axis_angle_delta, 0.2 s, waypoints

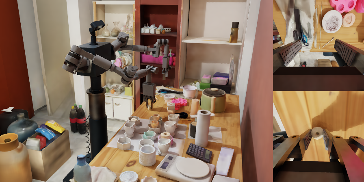R 390 70 31, 2 10 -99, 99 -16 0, 29. L 432 397 176, -1 0 -100, 0 -100 0, 81. Camera 932 -1741 851, -32 88 -34, 94 34 0

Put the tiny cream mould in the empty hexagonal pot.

right position: 0.0 0.0 0.0; rotation: -0.23 0.23 0.94 0.1; gripper: 1.0
left position: 0.0 0.0 0.0; gripper: 8.0
